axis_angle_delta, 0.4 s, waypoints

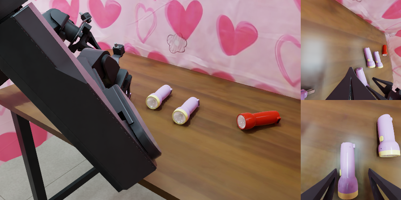R 395 -74 59, 58 14 -80, 25 -97 0, 61. L 488 98 127, 55 -58 -61, -8 -76 64, 0. Camera -177 -638 469, 69 54 -48, 61 -79 0

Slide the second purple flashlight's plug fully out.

right position: 0.1 0.1 0.3; rotation: -0.18 -0.97 0.17 0.3; gripper: 6.2
left position: 0.5 -0.7 0.2; rotation: 0.04 -0.05 -1.00 1.3
